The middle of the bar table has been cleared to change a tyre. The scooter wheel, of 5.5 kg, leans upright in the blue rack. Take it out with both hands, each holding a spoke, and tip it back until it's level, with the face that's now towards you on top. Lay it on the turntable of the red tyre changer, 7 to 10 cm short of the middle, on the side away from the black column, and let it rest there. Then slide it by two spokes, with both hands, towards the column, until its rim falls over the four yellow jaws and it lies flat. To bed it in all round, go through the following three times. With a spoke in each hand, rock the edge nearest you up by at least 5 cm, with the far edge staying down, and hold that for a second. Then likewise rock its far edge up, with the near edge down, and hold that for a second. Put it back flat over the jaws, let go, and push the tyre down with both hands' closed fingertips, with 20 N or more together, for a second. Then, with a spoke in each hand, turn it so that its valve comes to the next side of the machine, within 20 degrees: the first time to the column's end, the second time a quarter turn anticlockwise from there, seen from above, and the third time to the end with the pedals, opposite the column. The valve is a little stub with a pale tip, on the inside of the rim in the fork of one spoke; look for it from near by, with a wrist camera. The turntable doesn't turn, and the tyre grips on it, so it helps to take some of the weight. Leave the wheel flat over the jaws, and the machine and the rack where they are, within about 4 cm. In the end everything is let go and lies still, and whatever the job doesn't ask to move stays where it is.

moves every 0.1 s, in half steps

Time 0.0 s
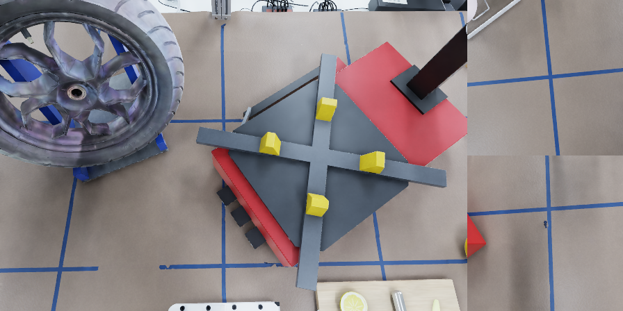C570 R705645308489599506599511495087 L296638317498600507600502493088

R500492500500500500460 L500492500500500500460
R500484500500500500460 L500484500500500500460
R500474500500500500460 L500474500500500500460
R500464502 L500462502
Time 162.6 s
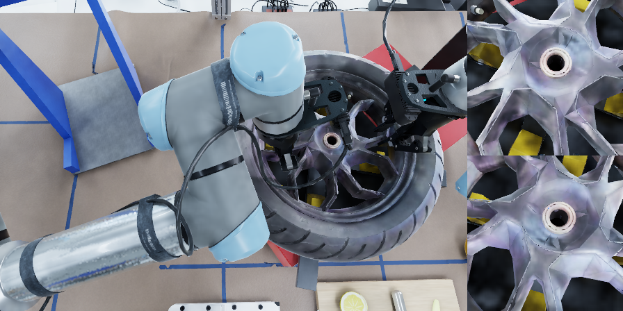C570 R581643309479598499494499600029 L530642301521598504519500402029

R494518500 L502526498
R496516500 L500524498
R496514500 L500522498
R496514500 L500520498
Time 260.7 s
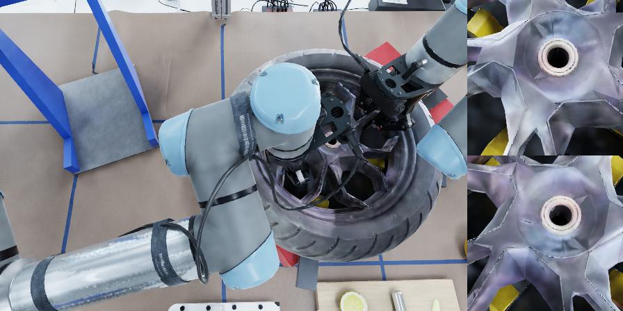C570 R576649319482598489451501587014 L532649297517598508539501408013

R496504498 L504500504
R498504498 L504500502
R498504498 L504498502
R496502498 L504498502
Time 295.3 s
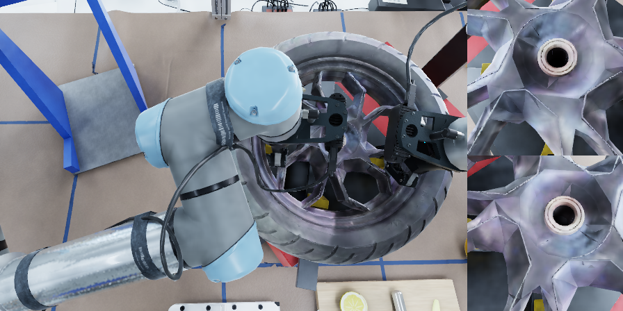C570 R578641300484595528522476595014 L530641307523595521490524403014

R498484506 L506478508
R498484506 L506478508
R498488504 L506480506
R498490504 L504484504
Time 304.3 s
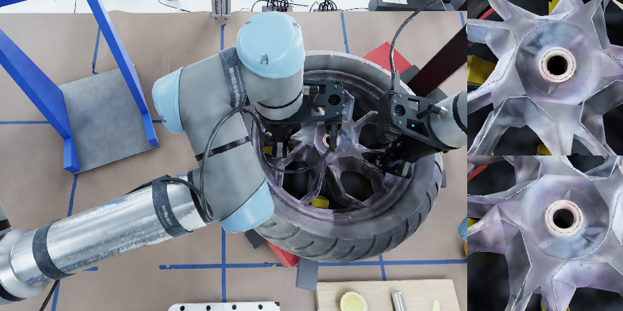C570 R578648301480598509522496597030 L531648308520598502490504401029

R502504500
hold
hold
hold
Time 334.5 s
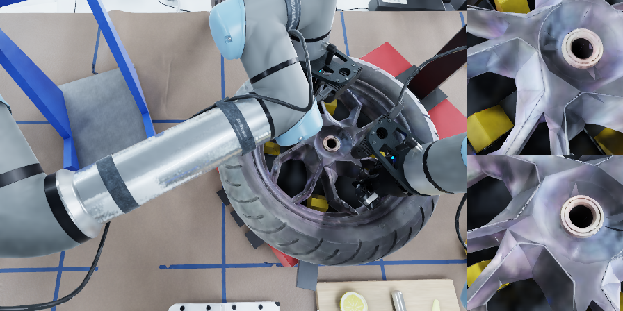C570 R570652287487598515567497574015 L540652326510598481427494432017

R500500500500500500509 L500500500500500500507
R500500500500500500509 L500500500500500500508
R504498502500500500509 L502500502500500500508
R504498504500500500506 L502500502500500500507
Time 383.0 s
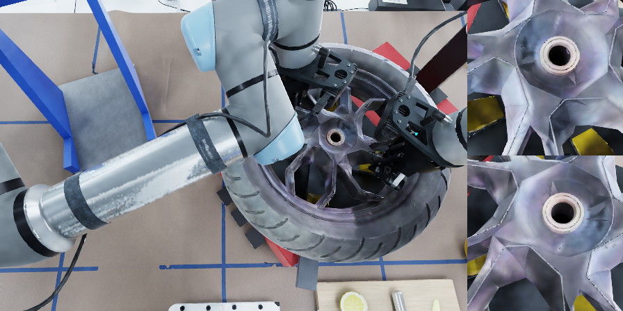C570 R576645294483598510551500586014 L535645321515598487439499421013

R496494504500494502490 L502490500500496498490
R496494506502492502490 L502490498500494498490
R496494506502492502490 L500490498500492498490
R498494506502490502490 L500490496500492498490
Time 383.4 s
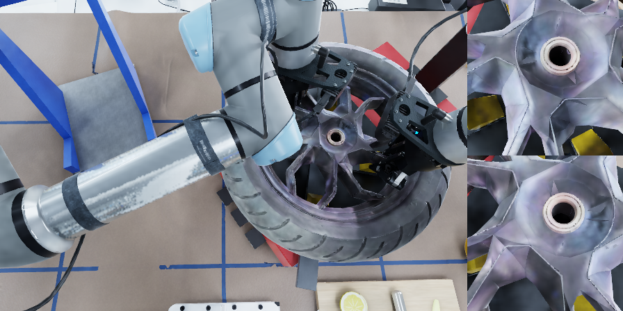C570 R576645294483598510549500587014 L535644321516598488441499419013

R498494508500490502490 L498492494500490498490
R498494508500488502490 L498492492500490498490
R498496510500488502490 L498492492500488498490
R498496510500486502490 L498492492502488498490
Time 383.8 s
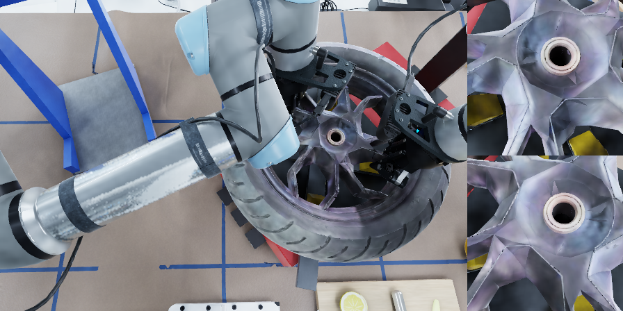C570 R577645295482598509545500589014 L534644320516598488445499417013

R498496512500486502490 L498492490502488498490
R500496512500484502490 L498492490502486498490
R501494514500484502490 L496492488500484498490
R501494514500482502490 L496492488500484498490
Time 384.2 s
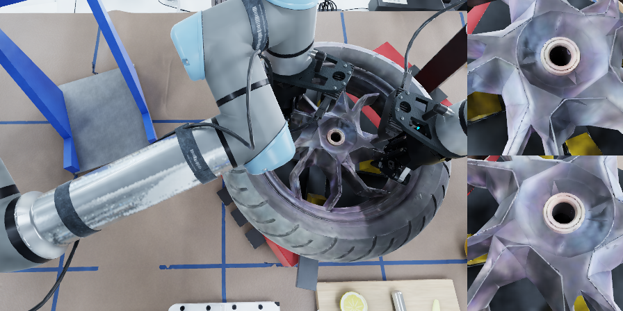C570 R577645297482598508540500592014 L534644319517598490450500414013

R501494516500482502490 L496492486500482498490
R501496516500480502490 L496494486500482498490
R501496518500480502490 L495494484500480498490
R501496518502478502490 L497494484500480498490
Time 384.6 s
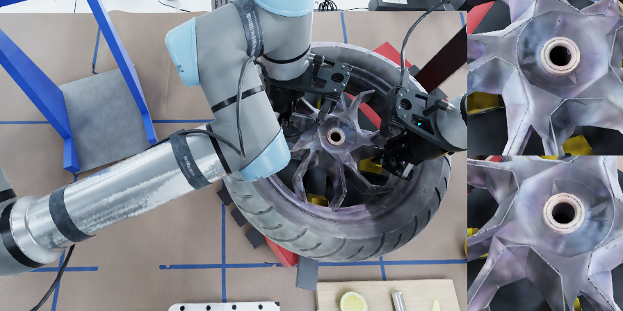C570 R578645298481598506533501594014 L533644317518598491457499410013

R501496520502476502490 L497492482500478498490
R501494520502476502490 L497492482500478500490
R499494522500474502490 L497492480500476500490
R499494522500474502490 L497492478500474500490
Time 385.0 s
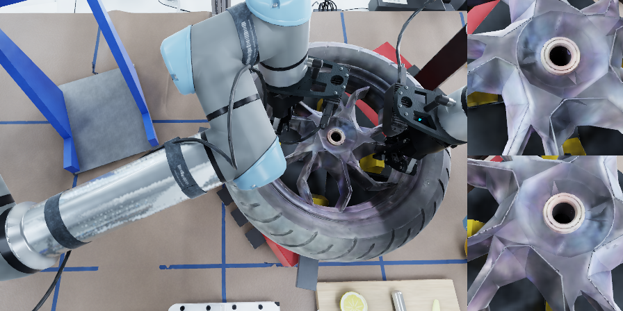C570 R579645301481598505524500597014 L532644315518598492465499406013

R497494522500472502490 L495492478500474498490
R497494524500472502490 L497492476502474498490
R497494524500472502490 L497492476502474498490
R495494524500472502490 L499492476502472498490
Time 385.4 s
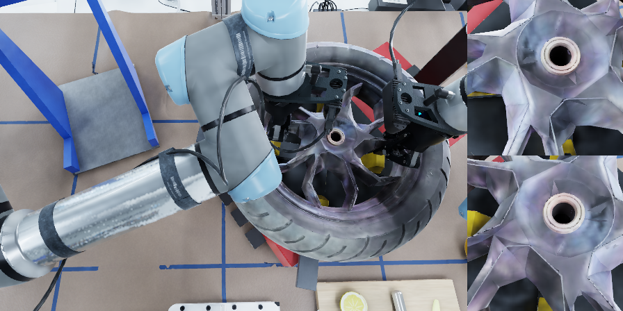C570 R579645303480598502513500599014 L531644312519598495476500403013

R495494524500470502490 L499492476500472498490
R495494524500470502490 L501492474500472498490
R495494524500470502490 L501492474500472498490
R493494524500470502490 L501492474500472498490
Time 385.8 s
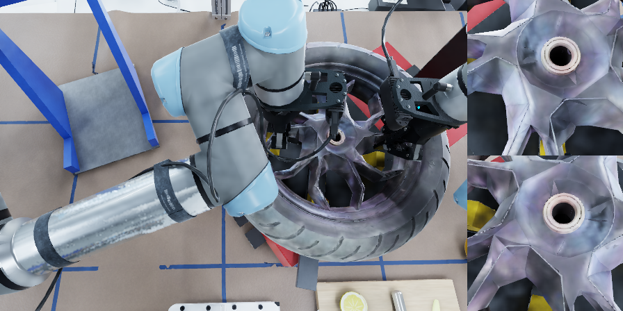C570 R580645306480598500502501600014 L530644310519598497486500401013

R493494524500472502490 L503492476500472498490
R491494524500472502490 L503492476500472498490
R491494524500472502490 L503492476500474498490
R489494524500472502490 L505492476500474498490
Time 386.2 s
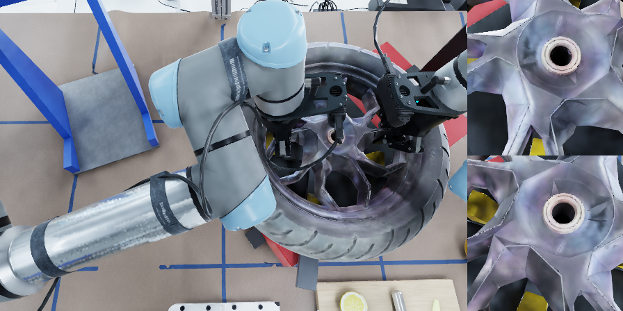C570 R579645309480598497489501599014 L530644307519598500500500400013

R489494524500470502490 L505490476500474498490
R489494524500470502490 L507490474502472498490
R487494524500470502490 L507490474502472498490
R487494524500470502490 L509490476502472498490
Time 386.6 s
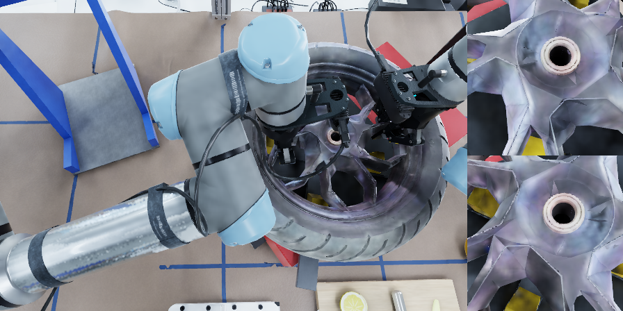C570 R579645312481598495478501597014 L530644304519598502511500401013

R485494523500472502490 L509490476500472498490
R485494523500472502490 L509490476500472498490
R485494523500472502490 L509490476500472498490
R483494523500470504490 L511490476500474498490
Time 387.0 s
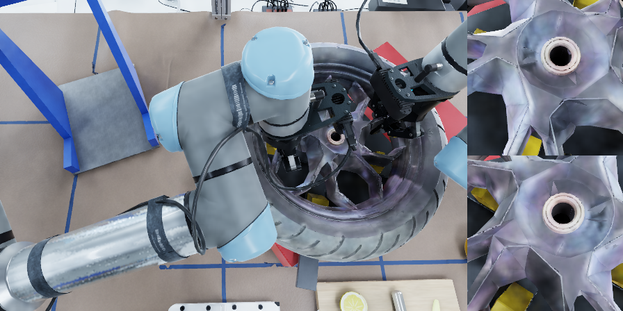C570 R578645315482598492467501594014 L531644301519598504523500403013

R483494523500470504490 L511492476500474498490
R483494523500470504490 L513492478502474498490
R481492521500472502490 L513492478502474498490
R483492517500478502490 L511492484502480498490
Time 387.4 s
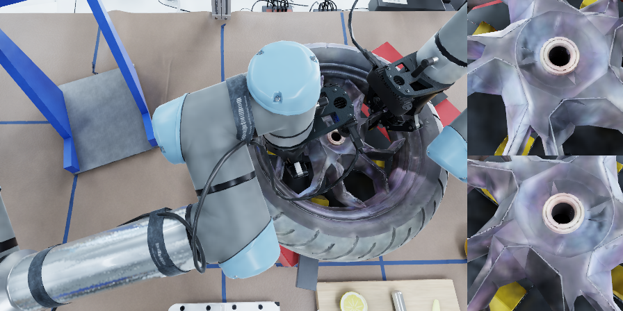C570 R577645317482598490456501590014 L532644298518598507533500406013

R483492515500480502490 L509492486500480498490
R482492513500480502490 L509490486500482498490
R482492513500482502490 L510490488500482498490
R484494513500482502490 L510490488500484498490
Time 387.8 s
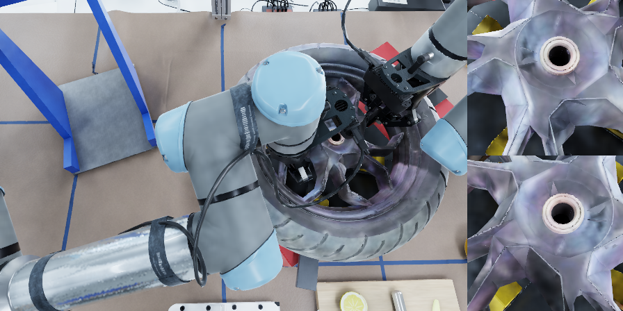C570 R576645319483598489449501586014 L532645296517598508541500409013

R484494513500482502490 L512490490502484498490
R486494510500484502490 L512488490502486498490
R486494510500486502490 L512488490502486498490
R488494508500488502490 L512488492502490496490
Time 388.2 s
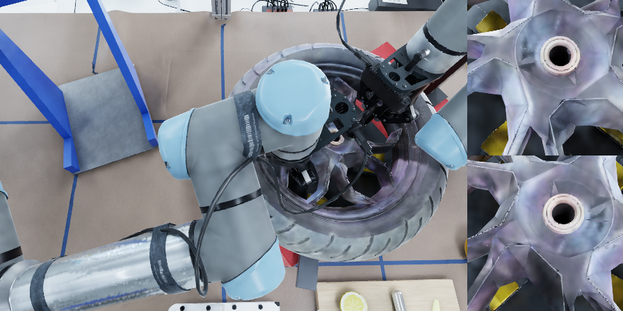C570 R575645320484598488443501582014 L533645295516598509547500412013

R488494508500490502490 L512486494502490496490
R488494506500490502490 L512486494500492496490
R488494506500490502490 L512488494500492498490
R488494506500490502490 L510488494500492498490
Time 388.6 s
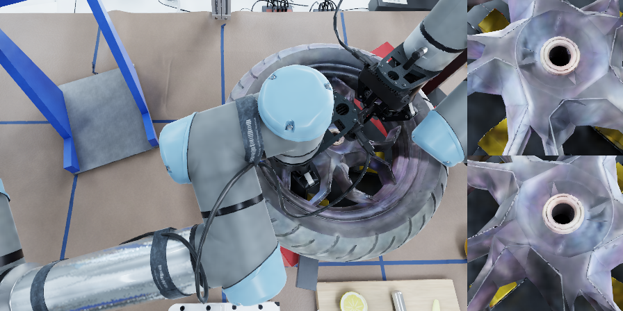C570 R575645321485598487440501580014 L533645294517598510550500413013

R488494506500492502490 L510488496500492498490
R488494506500492502490 L510488496502492498490
R488492506500490502490 L512488496502492498490
R488492506500490502490 L512486496502492498490
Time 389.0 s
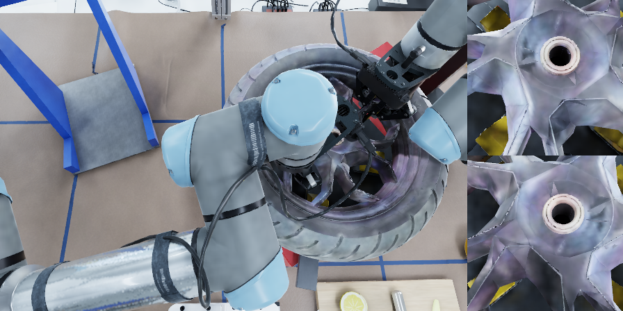C570 R574645322485598487438501578014 L533645293516598510553500415013

R490492506500492502490 L512486496502492498490
R488494506500492502490 L510486496500492498490
R488494506500492502490 L510486496500492496490
R490494504500494502490 L510486496500494496490
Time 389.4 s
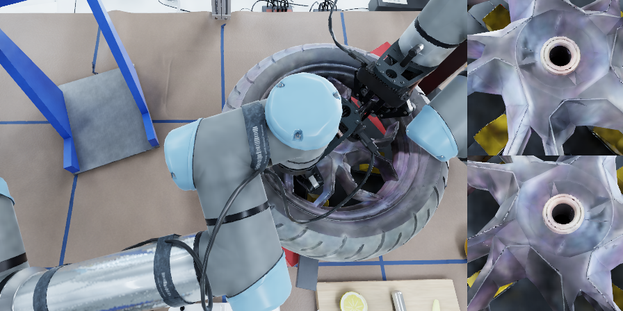C570 R573645322486598486435501576014 L534645293515598511556500417013

R490494504500494502490 L510486498
R492494504 L510486498
R492494502 L508488500
R492494502 L508488500
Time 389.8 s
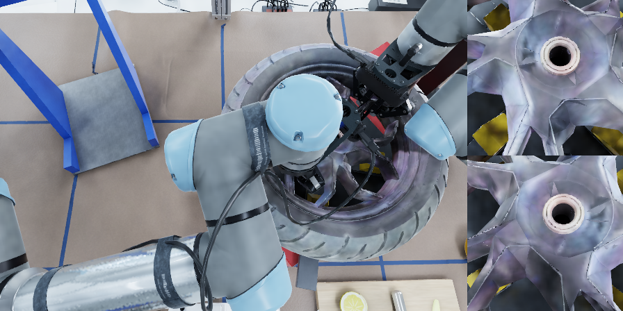C570 R573645323486598486433501575014 L534645292516598511557500418013

R494494502 L508488500
R494494502 L508488502
R494494502 L508488502
R494494502 L508488502
R494494502 L508488502
R494494500 L508488502
R494494500 L508488502
R494494500 L508488502
R494494500 L508488502
R494494500 L508488502
R494494500 L508488502
R494496500 L508490502
R494498500 L508492502
R494500500 L508494502
R494504500 L508498502
R494506500 L508500500
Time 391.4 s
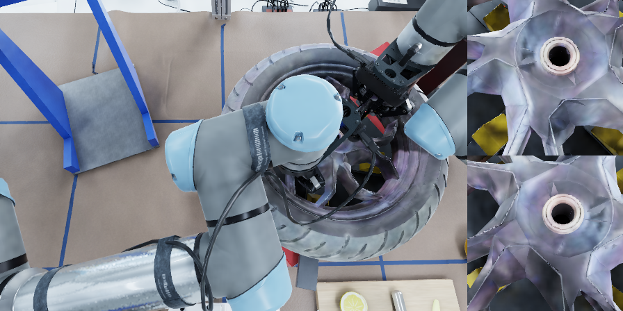C570 R573645323486598486433501575014 L534645292516598511557500418013

R494508500 L506500500
R494508500 L506502500
R492506498 L504502502
R494506498 L504502502
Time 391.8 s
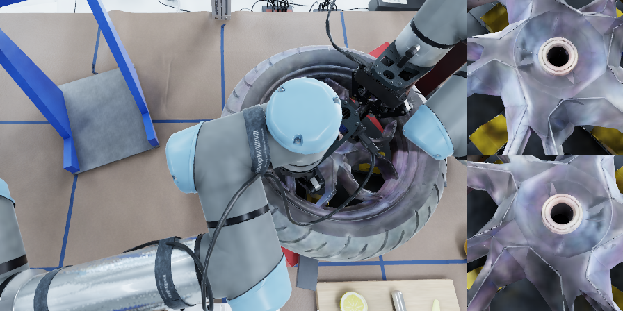C570 R573647323486598486433501575014 L535646292516598511557500418013

R494506498 L504502502
R494504498 L504500502
R494504498 L504500502
R494504498 L504500502
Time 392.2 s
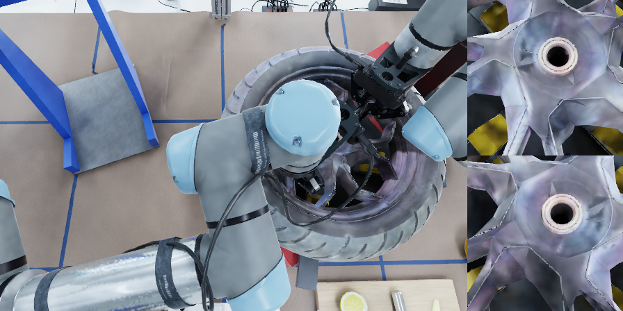C570 R573648323486598486433501575014 L535647292516598511557500418013

R494506498 L504502502
R494504498 L504502502
R494504500 L504502502
R494504500 L504502504
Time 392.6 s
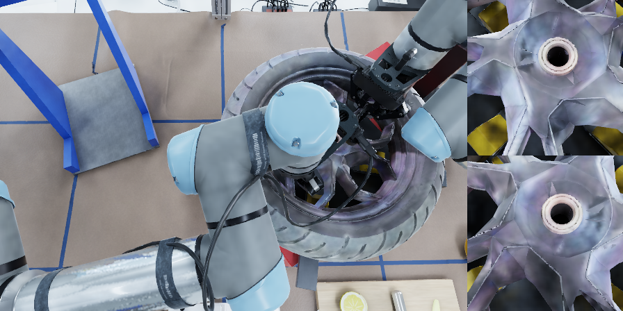C570 R573648323486598486433501575014 L535648292516598511557500418013

R494504500 L504500504
R494504498 L504500502
R494502498 L504498502
R494502498 L504498502
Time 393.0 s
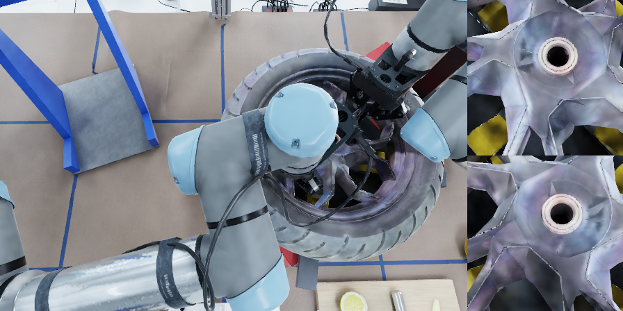C570 R573649323486598486433501575014 L535649292516598511557500418013

R494500498 L504496502
R494500498 L504494502
R494498498 L504494502
R494498498 L504494502
R494498498 L504492502
R494498498 L504492504
R496498498 L504492504
R496498498 L504492504
R496498498 L504492504
R496498498 L504492504
R496498498 L504492504
R496498498 L504492504
R496498498500500502516 L504492504502500498516
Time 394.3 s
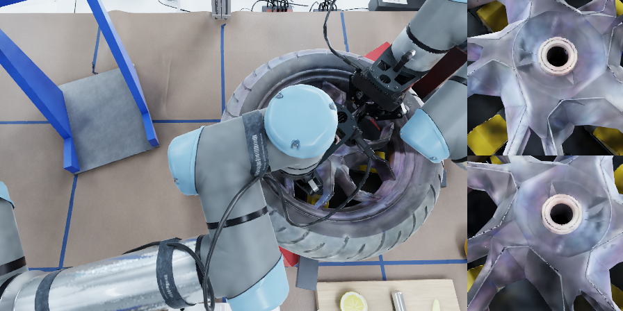C570 R573649323486598486433501574014 L535649292516598511557500418013

R496498498500500502516 L504492504502500498516
R496498498500500502516 L504492504502500498516
R496498498500500502516 L504492504502500498516
R498500500500500500512 L504494502500500500514
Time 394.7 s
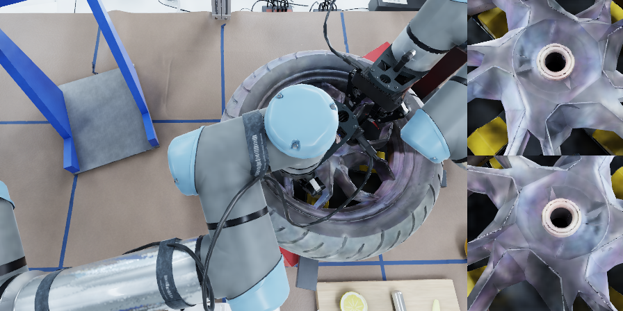C570 R572649323485598486433500574030 L535648292517598512557500418029

hold
hold
hold
hold
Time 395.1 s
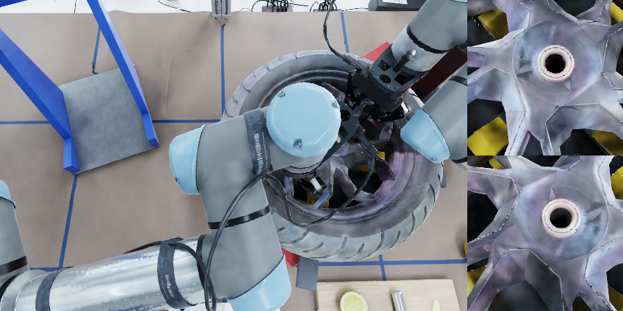C570 R572649323485598486433500574030 L535648292516598512557500418029

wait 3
R502500500 L498502498
R502500498 L496502498
R502500498 L496504498
R504502498 L496504498
R504502498 L494506498
R504502498 L494506498
L496506498
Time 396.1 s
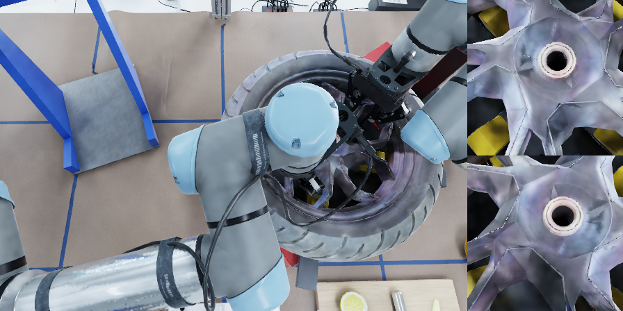C570 R573649323485598486433501574030 L535648292516598511557500418029

L496504498
L498504498
L498502498
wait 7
R502490502 L500490498
R502480502 L498480498
R504470504 L496472496
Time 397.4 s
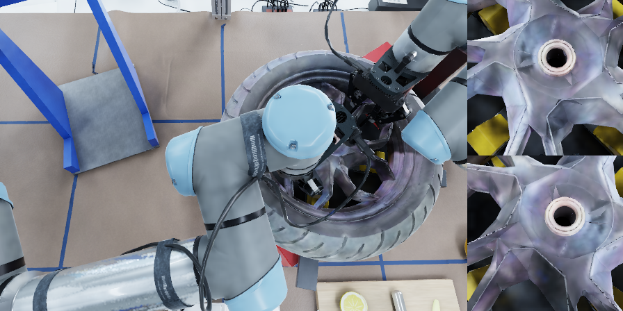C570 R573649322485598486433501574030 L534648292516598511557500418029

R506462506 L494464496
R506458508 L494460496
R506456508 L494456498
R506456508 L494456498
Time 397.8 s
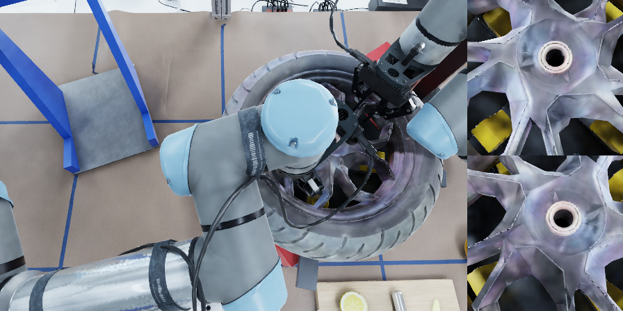C570 R574644323485598486433501574030 L533644291516598511557500418029

R506454508 L494454498
R506454508 L494454498
R506454508 L494454496
R506454508 L494454496
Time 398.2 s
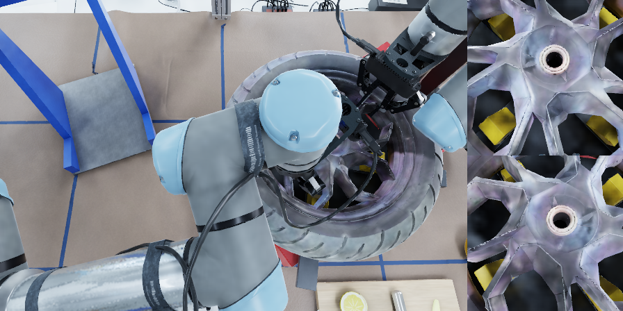C570 R575639324485598486433501574030 L532639290516598511557500418029

R506454508500504500500 L494454496
R506454508500508500506 L494454498500500498506
R506454508500512500506 L494454498500500498506
R506454508500516500512 L494454498500500500512
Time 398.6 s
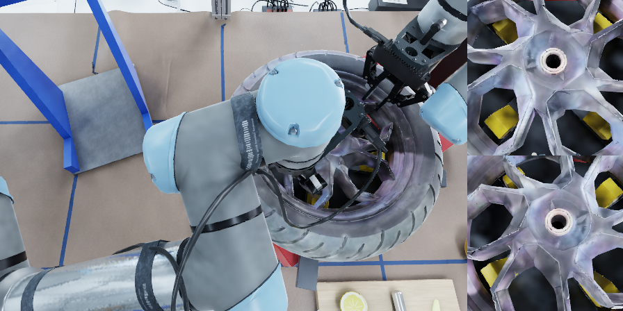C570 R575634324485598486435501576032 L532634290516598511557500418031

R506454508500518500512 L494454498502500500512
R506454508500520500514 L494452496502500500515
R506454508500522500512 L494452496502500500512
R504454508500522500515 L494452498500500500515
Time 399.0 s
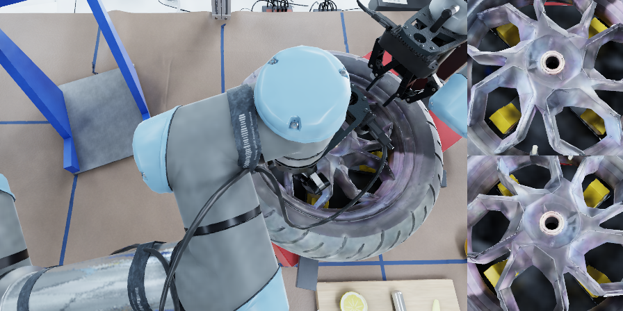C570 R576629325484598487441501581044 L531629289516598512557500418043

R504454508500520500513 L494452498500500500513
R506454508500516500515 L494452498500500500516
R506456508500514502513 L494452496500500500513
R504466508500508502508 L496464498500500500509
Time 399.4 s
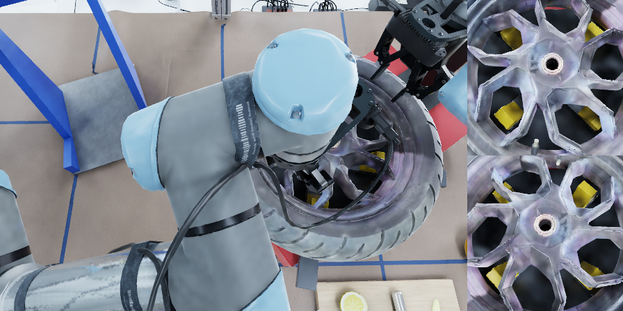C570 R577625326483598488447501585054 L530625289516598512557500418054

R502476506500506502506 L498474500500500500506
R502484504 L500484500
R500490502 L500490502
R500494502 L500492502
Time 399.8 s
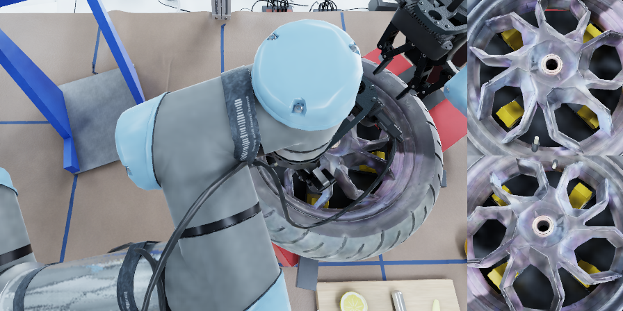C570 R577622326482598489449501586061 L530622288516598512557500418060

R500496502 L500494502
L500494502
L500496502
hold
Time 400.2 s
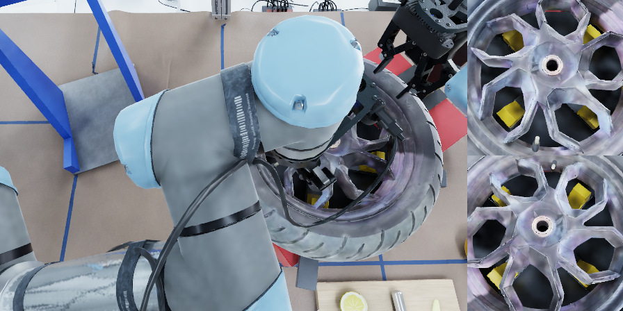C570 R577622327482598489449500586061 L530622289516598512557500418060

hold
hold
hold
hold
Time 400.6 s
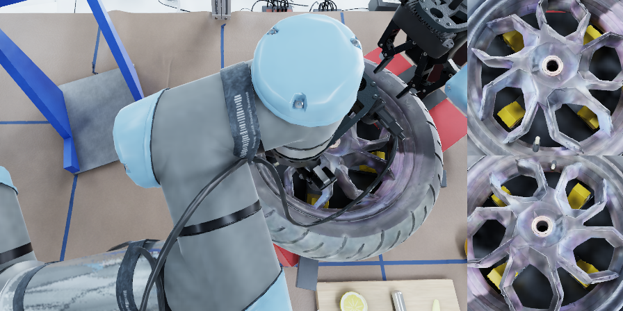C570 R577621327482598489449500586061 L530621289516598512557500418060

hold
hold
hold
hold
